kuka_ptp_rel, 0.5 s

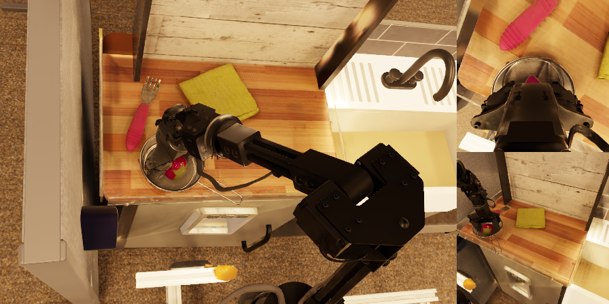R joints 31 14 35 2 40 0, 244 137 22, 2 1 -100, 51 -86 0, 44. Camera -2 256 704, 35 -28 -90, -9 -96 26

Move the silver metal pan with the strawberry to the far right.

PTP_REL {A1 0.16, A2 -0.06, A3 0.09, A4 -0.01, A5 -0.08, A6 0.16}
GRIP(43.4)
